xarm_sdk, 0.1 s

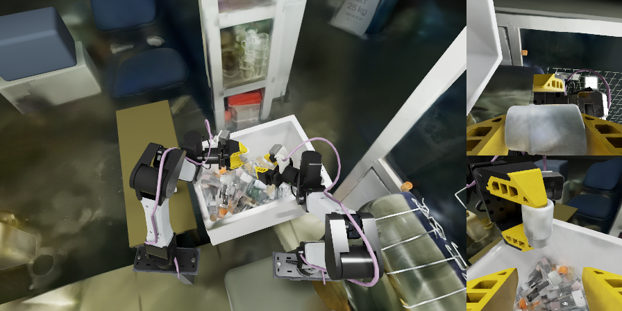R 301 -78 467, 53 79 -29, 82 -57 -5, 53. L 329 -12 470, 9 -100 -3, 9 -2 100, 51. Camera -157 3 1281, 51 2 -86, 4 -100 0
right.set_servo_cartesian([300.6, -78.0, 467.4, -171.0, -72.7, 46.9])
right.set_gripper_position(477)
left.set_servo_cartesian([329.3, -11.7, 470.4, 91.8, 5.1, 5.3])
left.set_gripper_position(455)

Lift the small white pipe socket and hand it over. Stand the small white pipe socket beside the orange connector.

right.set_servo_cartesian([303.1, -73.6, 481.1, -181.0, -74.8, 57.4])
left.set_servo_cartesian([328.7, -14.7, 483.2, 90.5, 2.0, 4.2])
left.set_gripper_position(395)
